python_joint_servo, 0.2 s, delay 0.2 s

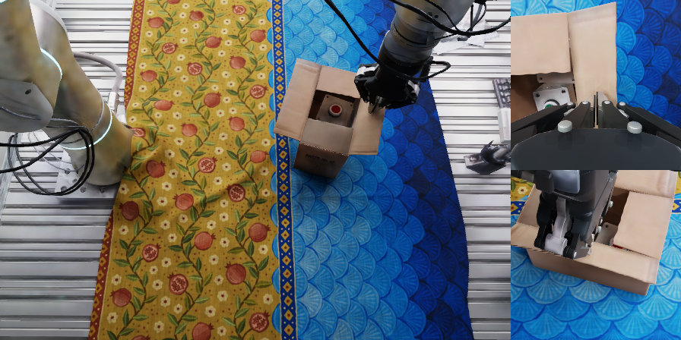R joints 2 -21 14 105 -8 34 -48, 593 32 177, 0 0 -100, 93 -36 0, 1. Camera 350 -368 826, 0 37 -93, 100 0 0
arm.servo_j([0.028, -0.358, 0.248, 1.833, -0.146, 0.593, -0.835])
arm.gripper.move(0.001)

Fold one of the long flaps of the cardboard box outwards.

arm.servo_j([0.125, -0.351, 0.257, 1.854, -0.287, 0.481, -0.732])
arm.gripper.move(0.000)
